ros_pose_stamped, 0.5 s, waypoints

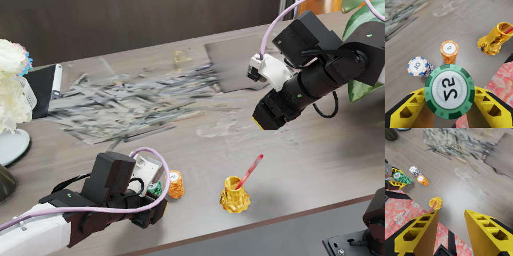R 224 -132 241, 47 37 -80, 61 -79 0, 45. L 188 140 79, 49 -44 -75, -67 -74 0, 39. Camera -242 72 701, 71 -7 -70, -19 -98 -9
right_pose: {position: {x: 0.2239, y: -0.1323, z: 0.2413}, orientation: {x: -0.899, y: -0.306, z: -0.297, w: 0.103}}
right_gripper: {position: 0.0450}
left_pose: {position: {x: 0.1882, y: 0.1405, z: 0.0786}, orientation: {x: 0.873, y: -0.336, z: 0.332, w: 0.127}}
left_gripper: {position: 0.0391}

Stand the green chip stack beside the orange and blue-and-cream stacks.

right_pose: {position: {x: 0.2234, y: -0.1327, z: 0.2428}, orientation: {x: -0.898, y: -0.306, z: -0.299, w: 0.104}}
right_gripper: {position: 0.0455}
left_pose: {position: {x: 0.1888, y: 0.1394, z: 0.0639}, orientation: {x: 0.867, y: -0.333, z: 0.346, w: 0.134}}
left_gripper: {position: 0.0000}
